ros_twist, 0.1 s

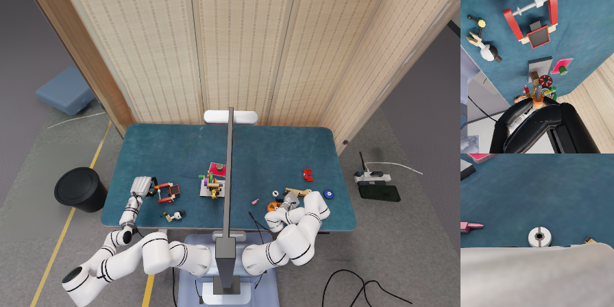R 366 -307 34, 64 50 -59, 56 -82 -10, 46, tips -27 90 128, -43 127 148, -35 73 84, -48 74 69, -61 80 56. L 349 352 213, 24 -71 -67, 95 3 31, 13, tips 24 94 109, 52 111 135, 44 73 82, 57 75 69, 70 80 55. Camera -156 -2 1303, 54 -1 -84, -1 -100 1

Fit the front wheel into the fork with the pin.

right_twist: {linear: {x: 0.000, y: 0.000, z: 0.000}, angular: {x: 0.02, y: -0.01, z: 0.06}}
right_gripper: {position: 0.053}
right_thumb: {thumb_x: 0.000, thumb_y: 0.000, thumb_z: 0.000}
right_index: {index_x: 0.000, index_y: 0.000, index_z: 0.000}
right_middle: {middle_x: 0.000, middle_y: 0.000, middle_z: 0.000}
right_ring: {ring_x: 0.000, ring_y: 0.000, ring_z: 0.000}
right_little: {little_x: 0.000, little_y: 0.000, little_z: 0.000}
left_twist: {linear: {x: 0.000, y: 0.000, z: 0.000}, angular: {x: 0.00, y: 0.00, z: 0.00}}
left_gripper: {position: 0.000}
left_thumb: {thumb_x: 0.000, thumb_y: 0.000, thumb_z: 0.000}
left_index: {index_x: 0.000, index_y: 0.000, index_z: 0.000}
left_middle: {middle_x: 0.000, middle_y: 0.000, middle_z: 0.000}
left_ring: {ring_x: 0.000, ring_y: 0.000, ring_z: 0.000}
left_little: {little_x: 0.000, little_y: 0.000, little_z: 0.000}
